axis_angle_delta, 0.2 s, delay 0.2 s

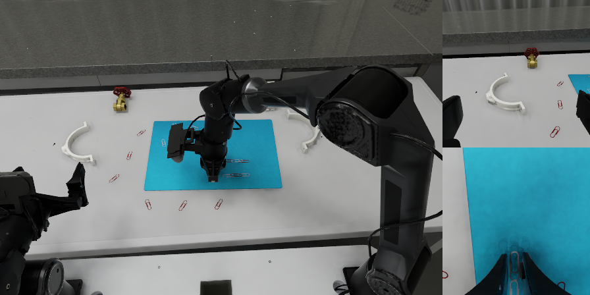R 264 1 23, -1 4 -100, 100 -3 -1, 8. L 181 295 150, 98 4 -19, 3 -100 -4, 100. Camera -148 -5 596, 64 -2 -76, -4 -100 0

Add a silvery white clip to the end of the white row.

right position: 0.0 0.2 -0.7; rotation: -0.75 0.31 0.59 0.2; gripper: 0.0
left position: 0.0 0.0 0.0
